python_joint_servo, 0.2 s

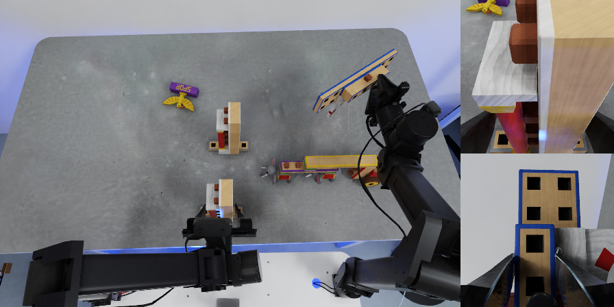R joints -16 87 46 43 -21 90, 463 -381 252, 100 7 0, 0 0 -100, 31. L joints -83 95 57 -41 -60 -77, 178 16 115, 86 -1 -51, -1 -100 0, 74. Camera 5 -8 847, 41 0 -91, -1 -100 0
right.servo_j([-0.287, 1.513, 0.810, 0.746, -0.370, 1.577])
right.gripper.move(0.031)
left.servo_j([-1.442, 1.656, 1.003, -0.722, -1.054, -1.348])
left.gripper.move(0.074)

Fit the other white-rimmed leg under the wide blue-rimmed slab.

right.gripper.move(0.000)
left.servo_j([-1.443, 1.662, 1.014, -0.737, -1.037, -1.353])
left.gripper.move(0.075)
